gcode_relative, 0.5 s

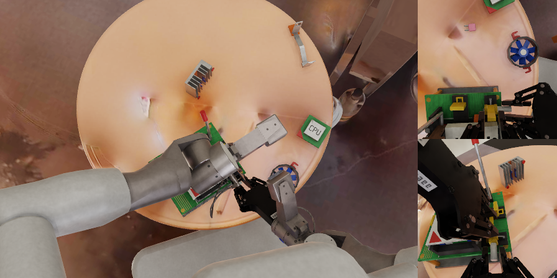R 270 -92 85, 80 36 -48, 26 -93 -26, 16. L 302 -86 123, 8 -27 -96, -96 -26 0, 20. Camera 113 32 1304, 22 -7 -97, -30 -95 0

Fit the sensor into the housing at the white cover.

T1 G91 G1 X-14.4 Y-6.7 Z9.4 A0.0 B0.0 C0.0 S15.6
T2 G91 G1 X-2.2 Y5.5 Z19.9 A-0.1 B-0.1 C0.0 S19.8
